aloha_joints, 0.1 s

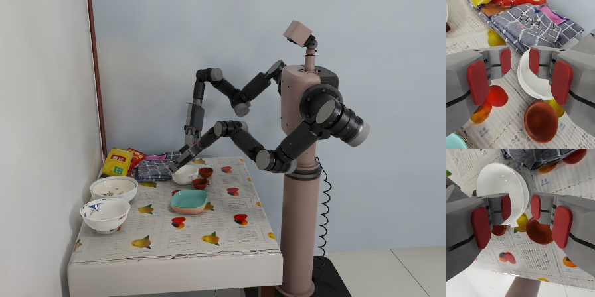R joints -47 74 -122 99 52 -101 -113, 480 -257 89, 17 40 -90, -35 -83 -43, 38. L joints -124 -113 151 -68 -11 53 -32, 552 -134 102, 43 -65 -63, -68 -69 24, 34. Camera 530 1712 862, -10 -93 -34, -99 11 0
[-2.166, -1.964, 2.631, -1.186, -0.186, 0.921, -0.553, 0.32, -0.823, 1.284, -2.135, 1.729, 0.905, -1.758, -1.967, 0.36]

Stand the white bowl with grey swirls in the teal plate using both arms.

[-2.143, -2.016, 2.631, -1.037, -0.139, 0.794, -0.556, 0.32, -0.868, 1.305, -2.160, 1.707, 0.856, -1.704, -1.984, 0.34]
